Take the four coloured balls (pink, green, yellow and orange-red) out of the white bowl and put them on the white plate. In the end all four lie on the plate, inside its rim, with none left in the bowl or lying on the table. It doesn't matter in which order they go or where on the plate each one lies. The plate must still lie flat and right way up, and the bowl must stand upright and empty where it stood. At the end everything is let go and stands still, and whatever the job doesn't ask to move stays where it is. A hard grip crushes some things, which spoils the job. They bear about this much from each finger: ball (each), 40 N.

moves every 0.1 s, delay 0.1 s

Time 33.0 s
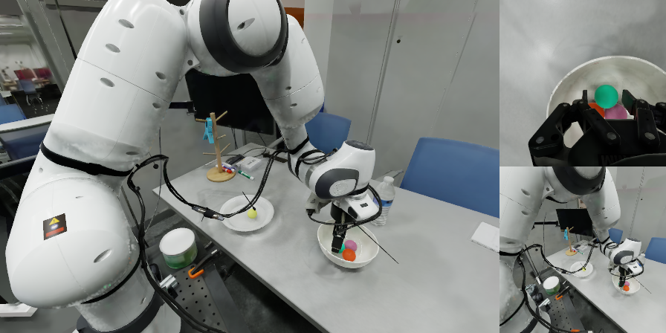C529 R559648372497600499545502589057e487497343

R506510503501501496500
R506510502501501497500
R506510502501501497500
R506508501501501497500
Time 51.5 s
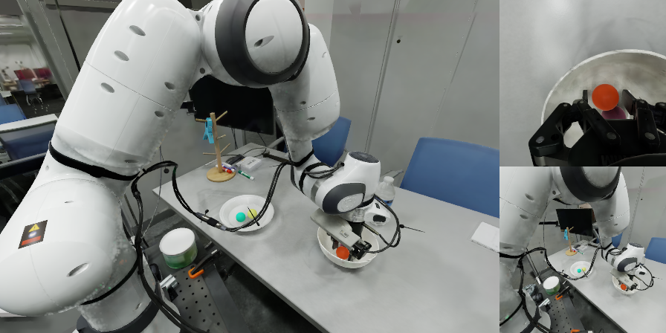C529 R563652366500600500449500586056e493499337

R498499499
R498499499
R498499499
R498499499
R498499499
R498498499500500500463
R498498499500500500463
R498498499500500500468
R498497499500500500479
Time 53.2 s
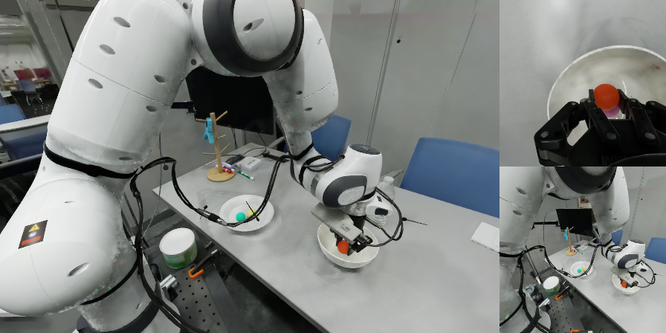C529 R564643367501600501449499586039e489493335

R481453507
R473459513498500502490
R465470519497501502490
R461479523497502502490
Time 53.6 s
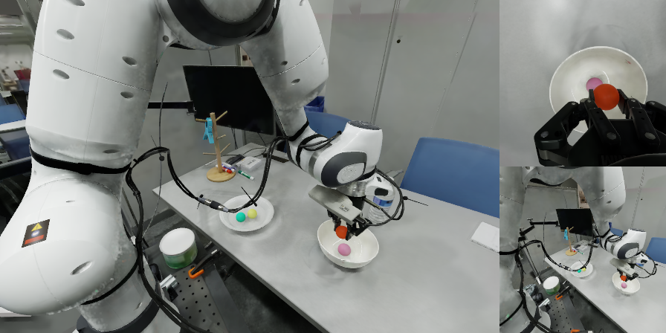C529 R559630372501600502448498585039e481485333

R459487524497503502490
R460492524497503501490
R461495524497503501490
R463497524497502500490
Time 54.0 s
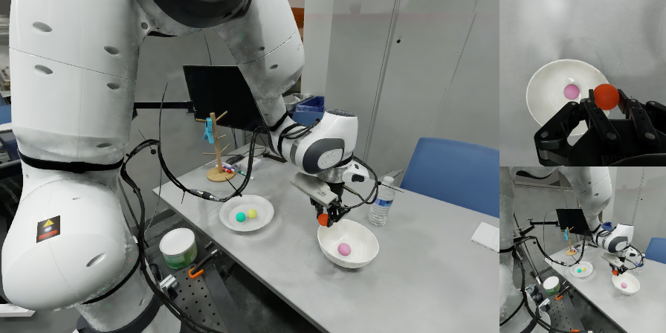C529 R546627381499600502448498585039e475481334

R464499525497502500490
R465501527498502499490
R466502528498502499490
R467503528498503498490
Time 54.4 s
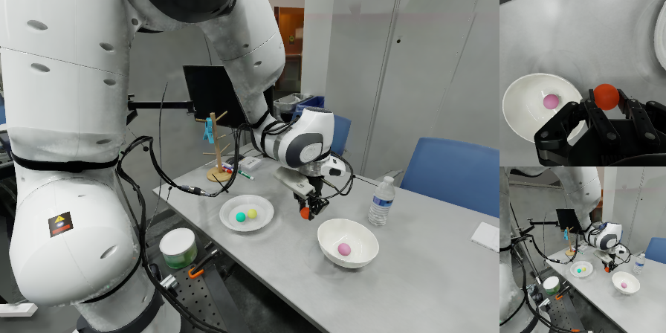C529 R534627389498600501448498585039e470480337

R468503529499503498490
R468503529499502498490
R468503530499502498490
R468503530499502497490
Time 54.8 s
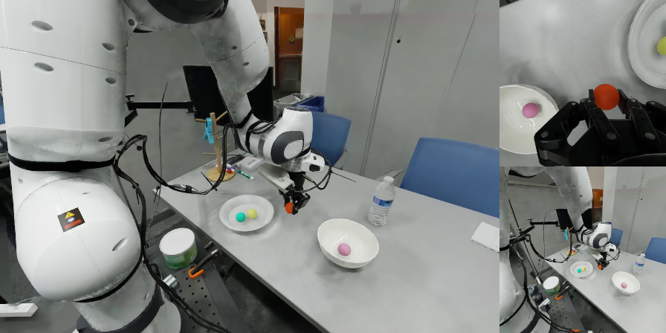C529 R523629398497600501448498585039e467480340

R468504530499502497490
R468504531499502498490
R468505531499503498490
R469505531499503498490
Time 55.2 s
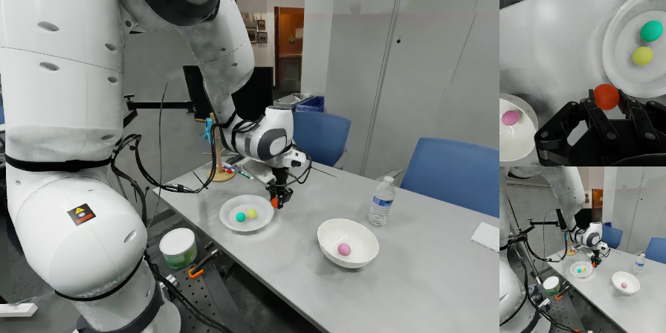C529 R511629407498600501448498585039e463480343

R470507532499502498490
R470509533499502498490
R471512534499502498490
R471515535499502497490
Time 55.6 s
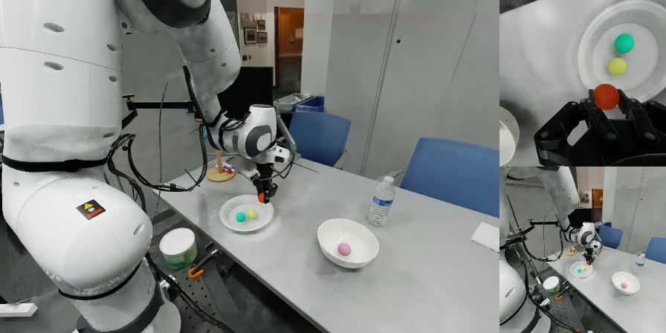C529 R500630415498600500448498585039e459480347

R473518537499502497490
R473521538499503498490
R475526537499503498490
R478530536500503498490
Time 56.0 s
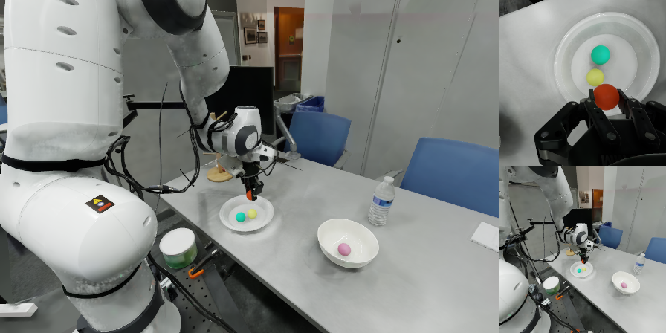C529 R488633423498600500448499585039e457482351

R487526528500502498490
R493530523
R498532519499502498490
R500532517499502498490
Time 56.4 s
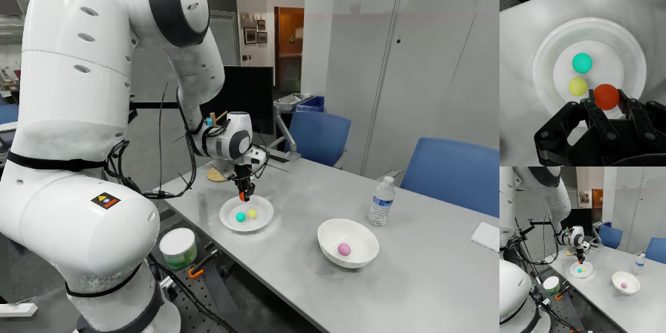C529 R483639428498600500448499585039e456487357

R501528516499502498490
R503526514500502498490
R504523513500502498490
R505521511500502498490
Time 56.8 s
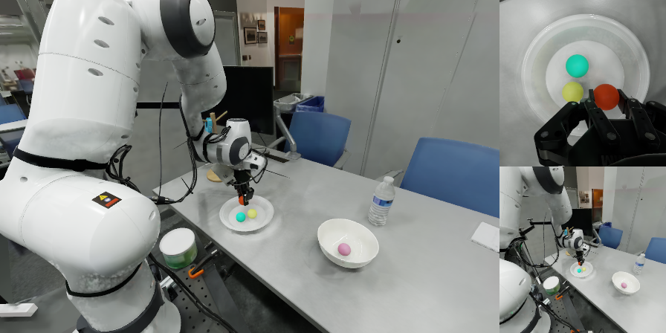C529 R482645430498600500448499585039e457490361

R505520510500502498490
R505517510500502498490
R504516510500502498490
R504516510500502498490
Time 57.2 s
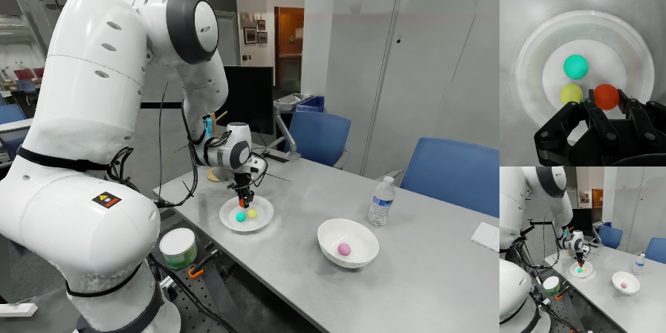C529 R482648430498600500448499585039e458493363

R504515510500502498490
R504514509499502498490
R504513509499502498490
R504512509500502498490
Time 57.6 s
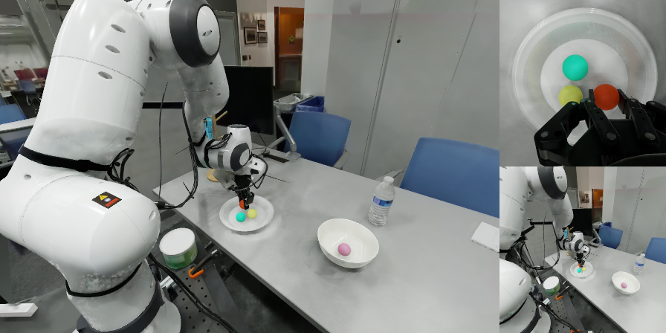C529 R482650430498600500448499585039e458494364

R504510509500502498490
R504510509
R504509509
R504509509
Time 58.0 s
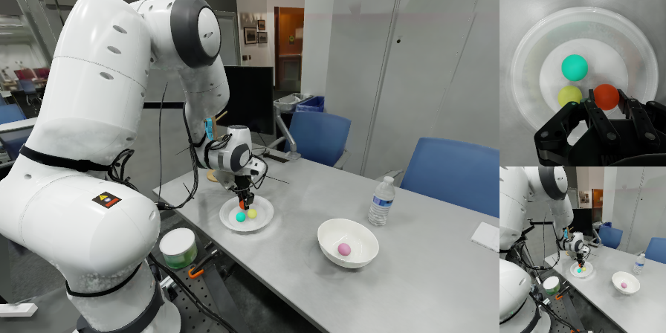C529 R482650430498600500448499585039e458495364

R504508507
R503506505
R502504503
R502501501
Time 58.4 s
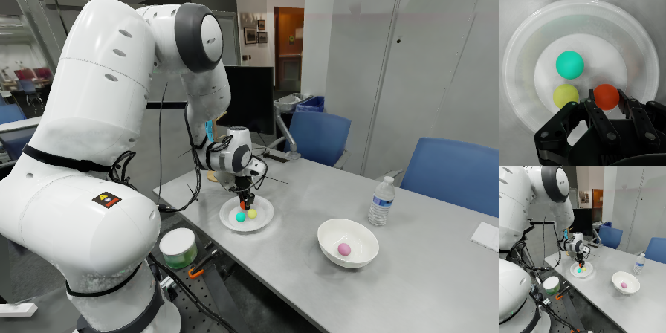C529 R483653432499600500449500586039e459496366

hold
R500498499
R500498498
R499498498
R499498498
R499498498
R499498498
R499498498
R499498498
R499497498500500500518
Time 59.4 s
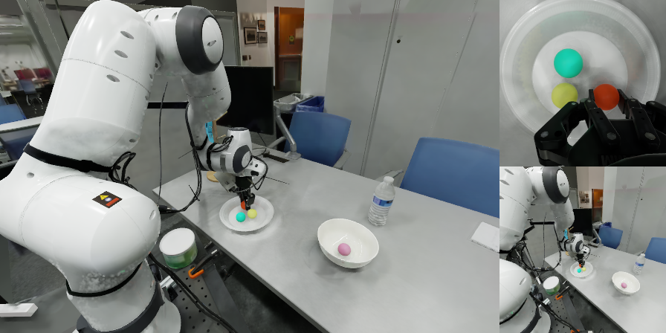C529 R483653433500600500450500586039e459497366

R499497498500500500518
R499497498500500500518
R500497498499500500509
R500490498
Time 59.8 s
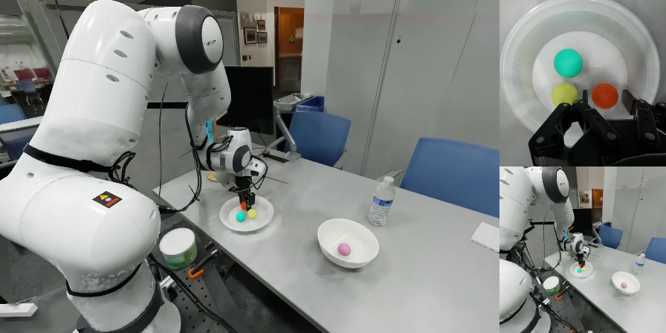C529 R483652433500600500449500586057e459496366

R500484498
R500471497
R500460496
R506455489
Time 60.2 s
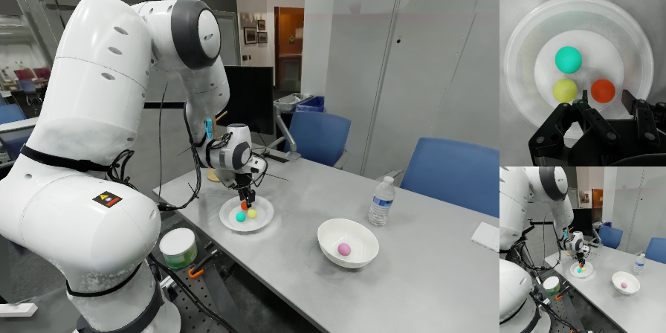C529 R484647433501600501449499586057e457493363

R512454483
R520462475
R527469470
R532479466498498502500
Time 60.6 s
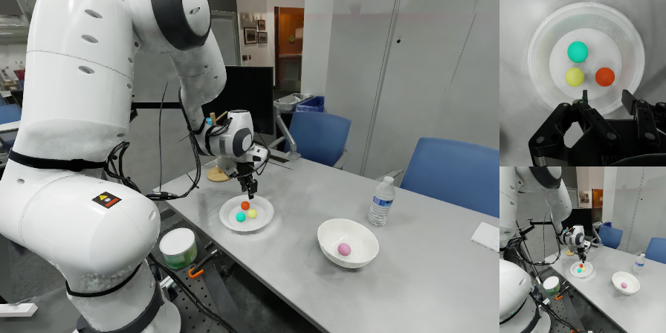C529 R489634430502600501451500587057e457486356

R534485466498498502500
R534489466498498502500
R533492467498497502500
R532494468499497503500
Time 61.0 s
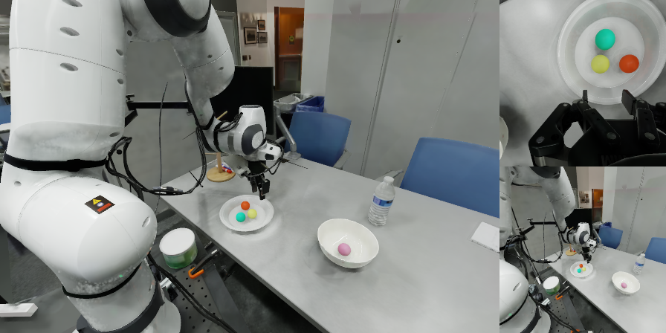C529 R501631420502600501452500587057e459482350

R533495469499497503500
R533496470499498503500
R533496470499498503500
R533496471499498503500
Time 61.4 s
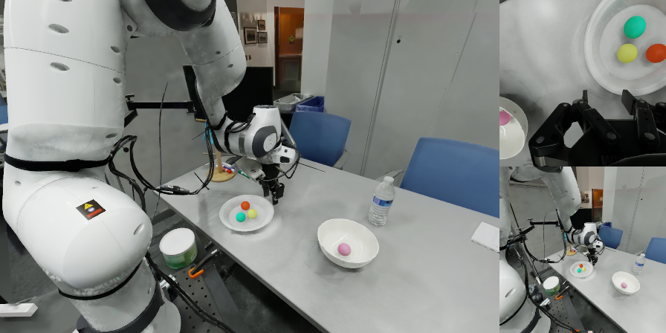C529 R512630411503600500451501587057e463481346

R533497472500498503500
R533497472500498503500
R533497472500498504500
R533497472500498504500
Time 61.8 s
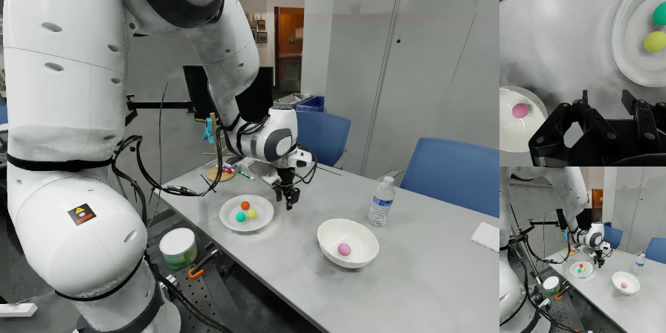C529 R524629401503600500451502587057e466481342

R534497473500498503500
R535497475500498503500
R536497476500498503500
R537497477500498504500
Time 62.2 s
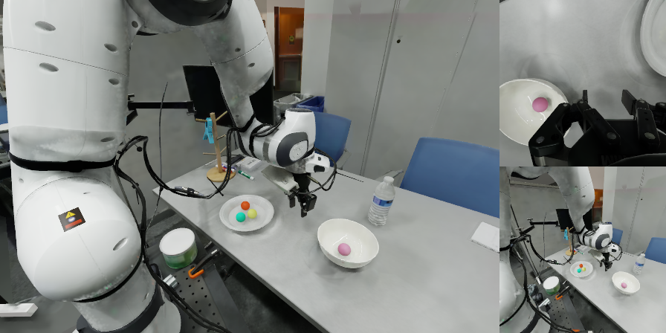C529 R534629392503600500451502587057e470481339

R538498477500498504500
R539499477500498504500
R540501478500498504500
R540504478501498504500
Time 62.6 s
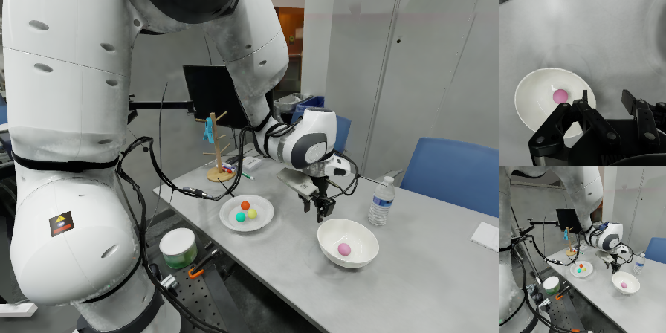C529 R545626382503600499451502587057e473481336

R540507479501498503500
R530508487501498503500
R527509490500498504500
R524509492500498504500
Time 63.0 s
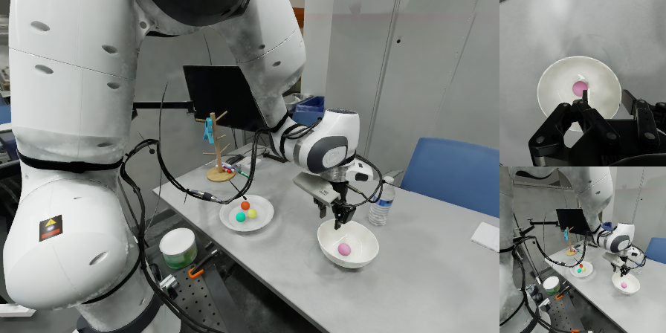C529 R554626375503600499451502587057e476482334

R525509493501498504500
R521509495501498504500
R519510495501498504500
R517510497501498504500
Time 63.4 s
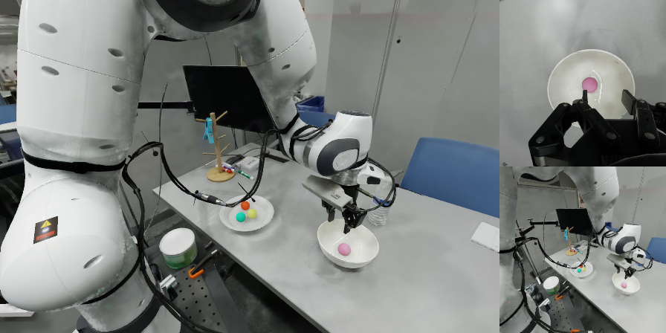C529 R559627371503600499451502587057e479484333

R515510498501498503500
R514509499501498503500
R512509501501498503500
R512510501501498503500
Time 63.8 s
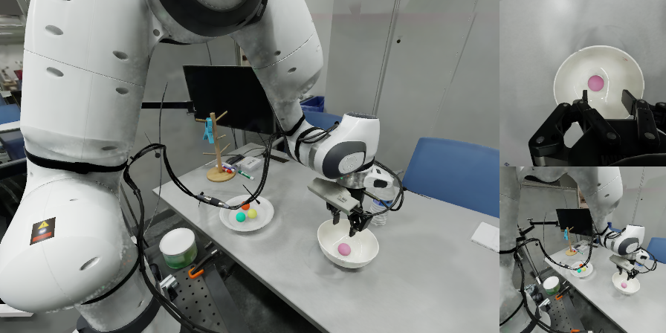C529 R562628369503600499451503587057e481485333

R512511501501498503500
R511511501501498504500
R509511502502498504500
R508510503502498503500
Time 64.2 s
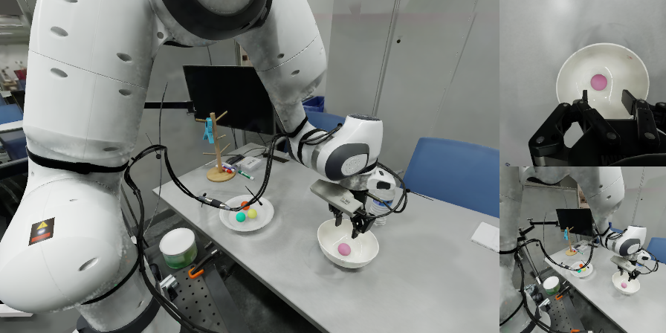C529 R563629369503600498451503587057e482486333

R506509504502498503500
R506508505501498503500
R506507505502498503500
R506507506502498503500
R506507505502498503500
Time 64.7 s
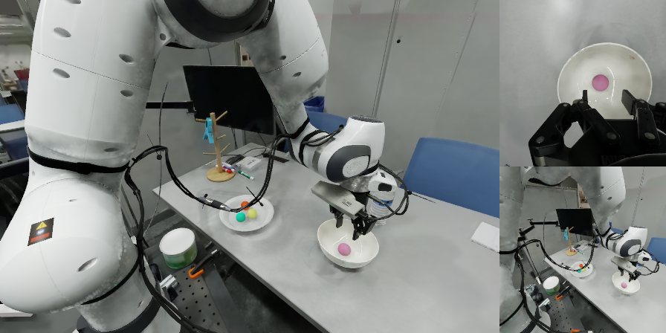C529 R564629368502600499451502587057e483487333

R505507505501499503500
R503505504
R502503503
hold
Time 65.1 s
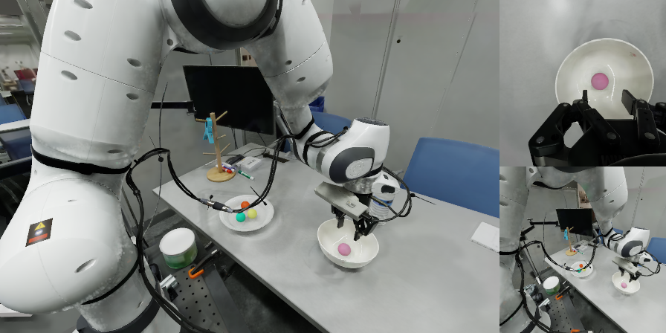C529 R565631369500600500450500586057e484488334

hold
R498498499
R498498499
R498498499
R498498499
R498498499
R498498499
R498498499
R498498499
R498513499
R498527500
R499537501
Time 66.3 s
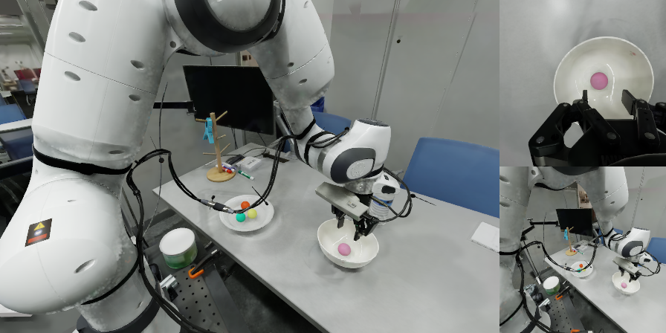C529 R565633369499600499450500586057e486490335

R502542502
R506541503
R509536503501499497500
R511528504501499497500
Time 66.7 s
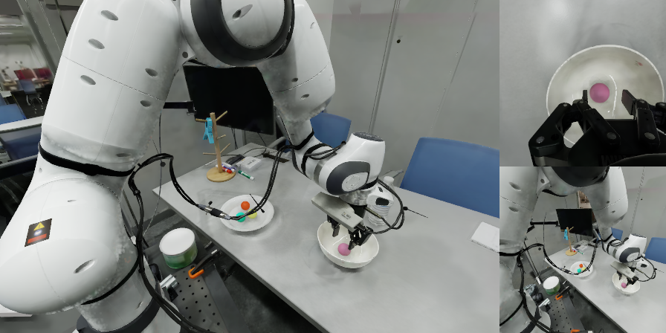C529 R562643369497600499450500587057e489493336

R511523505501499497500
R511519505502500497500
R511518505502500497500
R511517504502500497500
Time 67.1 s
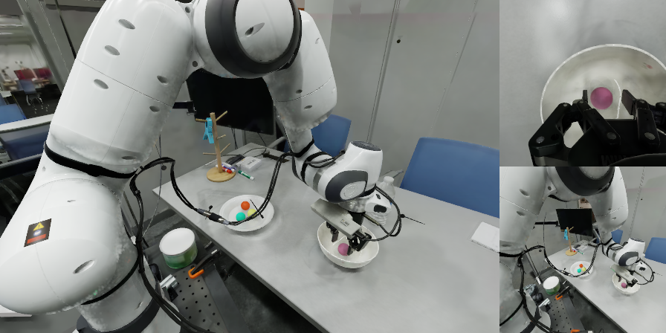C529 R562647369497600499450500587057e491497337

R511517504501499497500
R510517504501499497500
R510516505501499497500
R510514505501499497500
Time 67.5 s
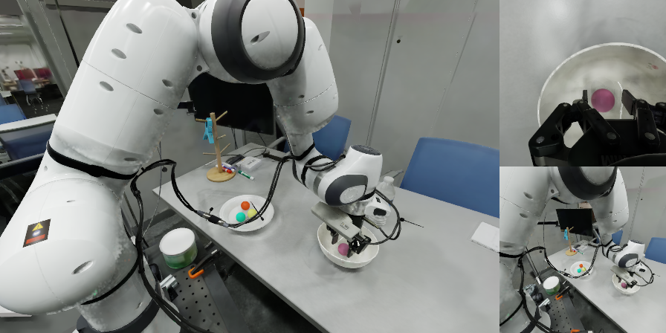C529 R562649369497600499450500587057e492498338

R510512504501499497500
R510510504501499497500
R509508504501499497500
R509508504501499497500
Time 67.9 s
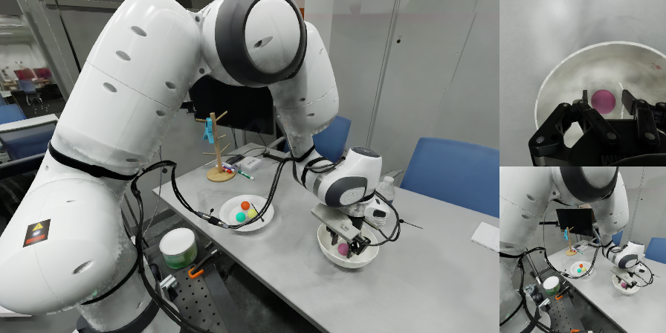C529 R563650369497600499450500587057e493499338

R509508504501499497500
R507508503501500497500
R505506502
R503503501
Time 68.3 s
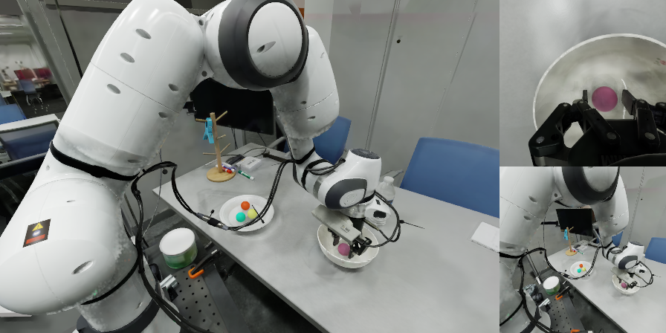C529 R565652370499600499449500586057e494501339

hold
hold
R499498500
R499498500
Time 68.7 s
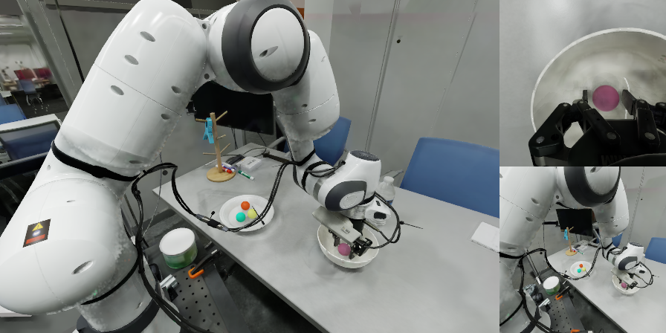C529 R565653370500600500450500586057e494501339

R498499500
R498499500
R498499500
R498499500
R498499499
R498499499
R498498499500500500463
R498498499500500500463
R498498499500500500468
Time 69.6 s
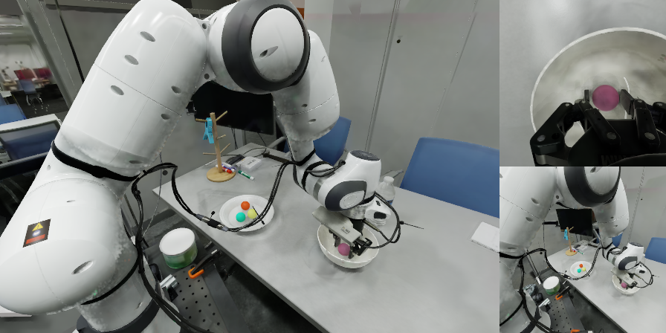C529 R565653370500600500450500586042e494501339

R498497499500500500478
R498497499500500500481
R498497499500500500481
R499491500500500500481
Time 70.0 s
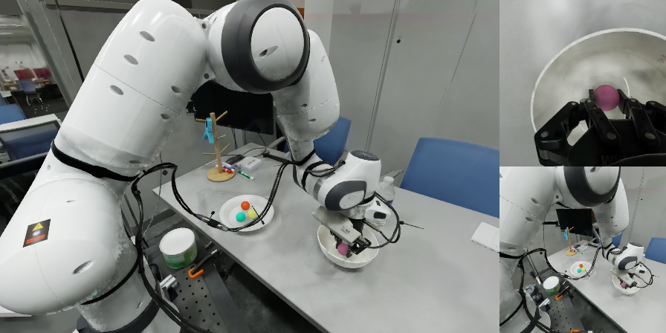C529 R565653370500600500450500586039e494501339

R499486500
R499472500
R499461499
R495453499
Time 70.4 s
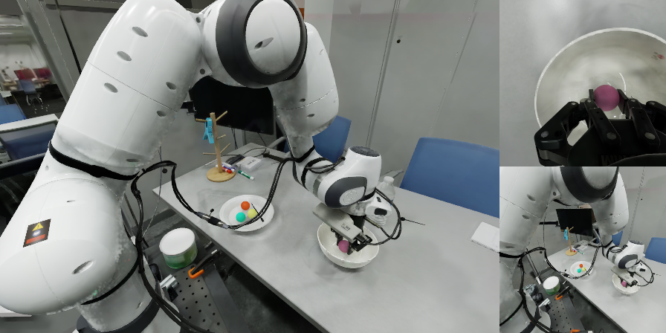C529 R566647371502600501450500586039e491497338

R492449499
R483452504498500503490
R476457510498500503490
R468468516498500502490
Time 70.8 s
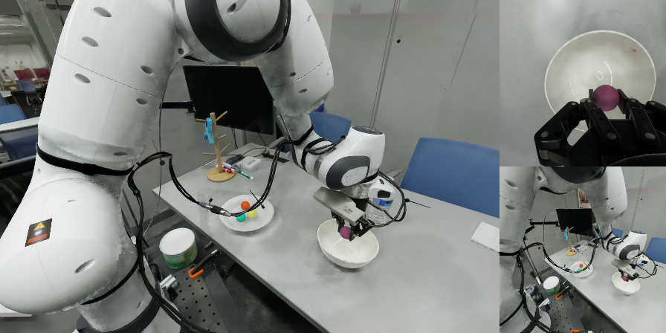C529 R564633374501600502448499586039e485490336

R463477521497501502490
R460486523497502502490
R461491523497502502490
R462495523497502501490
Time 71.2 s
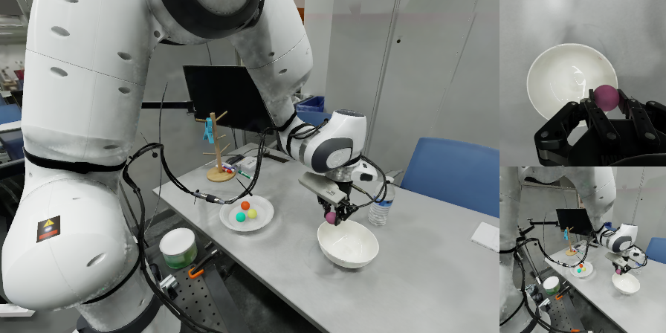C529 R553627383500600503448498585039e478484336

R464498523497502501490
R465500524497502500490
R467502525497502500490
R468503526497502499490
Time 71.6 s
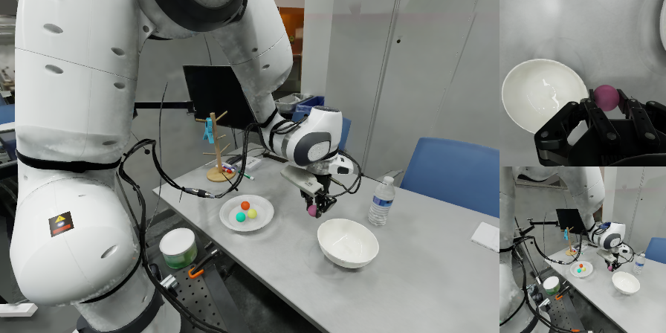C529 R541627391499600502448498585039e473482339

R469503527498502499490
R470504528
R470504528
R470504528499501498490
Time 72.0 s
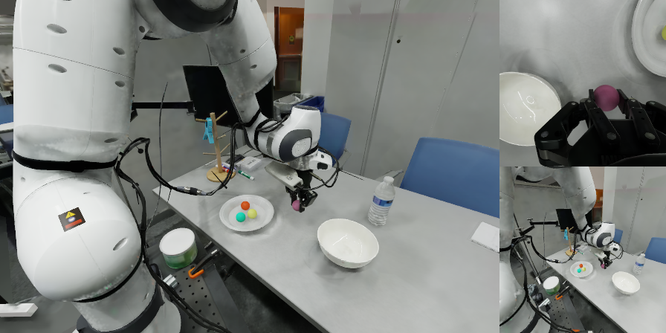C529 R529629401498600501448498586039e469482342

R470504529499501498490
R471505529498502498490
R471506530498502498490
R472508530499502498490
